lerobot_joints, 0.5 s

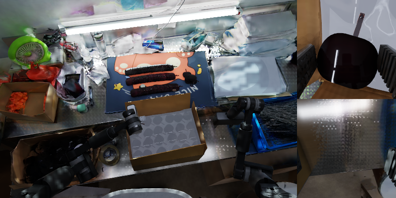R joints -70 75 101 -108 13 130 -7, 476 -436 173, 0 0 -100, -1 -100 0, 80. L joints -120 -102 153 -93 -11 108 11, 504 54 188, 23 -7 -97, -95 -21 -21, 57. Camera 53 -19 1314, 47 0 -88, -2 -100 -2
{"right_j1.pos": -70.0, "right_j2.pos": 74.7, "right_j3.pos": 101.4, "right_j4.pos": -108.1, "right_j5.pos": 13.1, "right_j6.pos": 130.3, "right_j7.pos": -7.2, "right_grip.pos": 100, "left_j1.pos": -119.9, "left_j2.pos": -102.2, "left_j3.pos": 152.7, "left_j4.pos": -93.2, "left_j5.pos": -11.5, "left_j6.pos": 107.6, "left_j7.pos": 11.0, "left_grip.pos": 72}

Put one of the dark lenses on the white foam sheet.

{"right_j1.pos": -70.0, "right_j2.pos": 74.7, "right_j3.pos": 101.4, "right_j4.pos": -108.1, "right_j5.pos": 13.1, "right_j6.pos": 130.3, "right_j7.pos": -7.2, "right_grip.pos": 100, "left_j1.pos": -118.5, "left_j2.pos": -102.9, "left_j3.pos": 152.3, "left_j4.pos": -93.2, "left_j5.pos": -9.9, "left_j6.pos": 108.6, "left_j7.pos": 11.5, "left_grip.pos": 64}
